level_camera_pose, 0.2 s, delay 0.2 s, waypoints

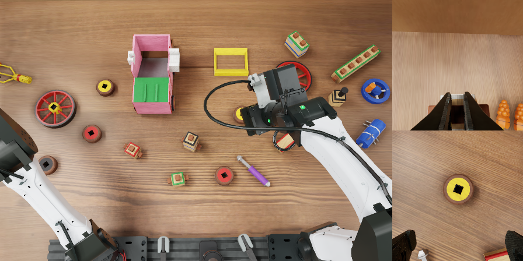R 152 775 305, -20 90 38, 92 4 38, 76. L -648 796 401, -72 70 3, 3 -1 100, 12. Camera 905, -1 95 32, 100 1 0
R538694326480590538592504538076 L338699350428570503503499600012

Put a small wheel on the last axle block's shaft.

R534702333487594530593501537076 L338700350429570501503501600000
